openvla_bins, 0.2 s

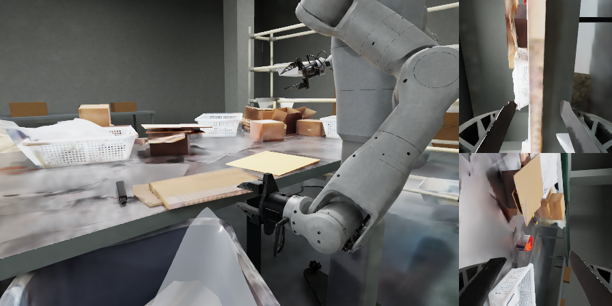R 263 -349 1260, -93 32 21, -35 -92 -15, 71. L 28 109 683, -68 -12 73, 4 98 20, 49. Camera 266, -2 -98 -21

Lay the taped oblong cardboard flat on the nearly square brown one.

128 128 128 128 128 128 223 122 127 135 129 129 129 154
